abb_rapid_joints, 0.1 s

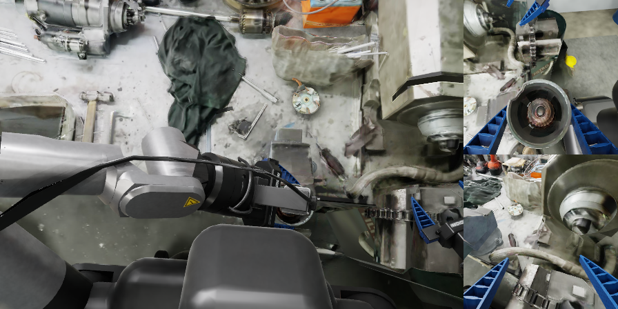R joints 51 -45 -71 -130 65 -65 50, 241 -418 222, 74 29 -60, 38 -92 3, 101. L joints 34 157 71 -134 -18 -15 -48, 194 -110 274, -6 -73 -68, -100 8 0, 78. Camera 148 -2 983, 19 1 -98, 8 -100 0
T_ROB_R: MoveAbsJ [51.1,-45.1,-70.8,-130.3,65.3,-64.6,50.1], vmax, fine, tool0;
T_ROB_R: g_MoveTo 101.0;
T_ROB_L: MoveAbsJ [34.0,157.5,70.9,-134.4,-17.7,-14.7,-47.9], vmax, fine, tool0;
T_ROB_L: g_MoveTo 77.5;

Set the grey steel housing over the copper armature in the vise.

T_ROB_L: MoveAbsJ [34.3,158.0,70.6,-135.0,-18.0,-14.0,-47.7], vmax, fine, tool0;
T_ROB_L: g_MoveTo 36.7;
